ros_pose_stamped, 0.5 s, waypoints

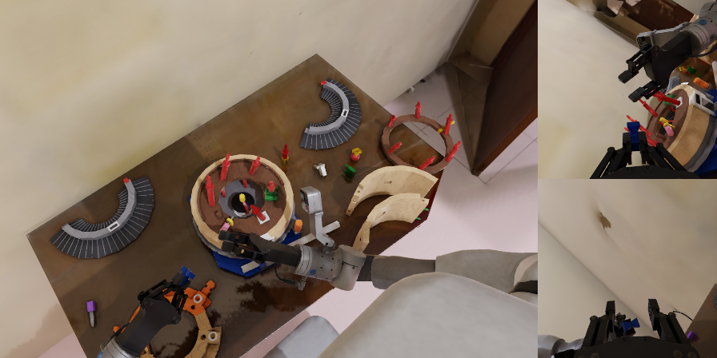R 360 -48 238, 65 64 40, 67 -24 -70, 39. L 362 54 213, 20 -97 15, -50 -23 -83, 10. Camera 130 48 901, 37 -31 -88, -65 -76 0
right_pose: {position: {x: 0.3603, y: -0.0485, z: 0.2382}, orientation: {x: -0.547, y: 0.027, z: -0.568, w: 0.615}}
right_gripper: {position: 0.0394}
left_pose: {position: {x: 0.3617, y: 0.0544, z: 0.2131}, orientation: {x: 0.247, y: -0.605, z: 0.745, w: 0.136}}
left_gripper: {position: 0.0095}

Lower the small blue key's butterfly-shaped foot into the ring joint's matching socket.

right_pose: {position: {x: 0.3826, y: -0.0379, z: 0.1823}, orientation: {x: -0.808, y: -0.066, z: -0.336, w: 0.480}}
right_gripper: {position: 0.0000}
left_pose: {position: {x: 0.3662, y: 0.1155, z: 0.1701}, orientation: {x: 0.090, y: -0.881, z: 0.458, w: 0.079}}
left_gripper: {position: 0.0000}
